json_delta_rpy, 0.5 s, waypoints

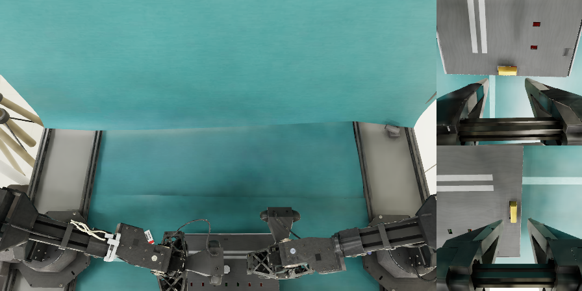R -49 -129 98, 0 0 -100, 1 -100 0, 27. L -54 115 107, 3 -5 -100, -100 -5 -2, 42. Camera -147 -4 1031, 42 3 -91, 2 -100 -2

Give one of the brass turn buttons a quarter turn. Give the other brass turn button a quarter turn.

{"right": {"position": {"x": -0.1, "y": 0.0, "z": 0.0}, "rotation": {"roll": 0.0, "pitch": 0.0, "yaw": 0.1}, "grip": 0.45}, "left": {"position": {"x": -0.7, "y": 3.5, "z": -13.4}, "rotation": {"roll": 2.4, "pitch": 1.7, "yaw": -1.5}}}
